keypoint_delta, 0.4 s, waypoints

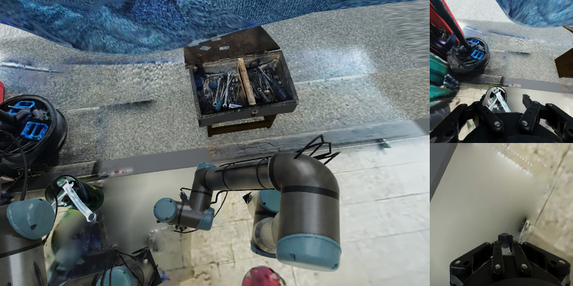R -160 1063 88, 0 100 0, 56 0 -83, 21. L -548 669 183, -9 93 36, 97 0 25, 88. Camera 1083, 0 92 39, 100 0 0

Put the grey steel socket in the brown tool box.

R522458504511500483489500517 L501500499496501500504501502
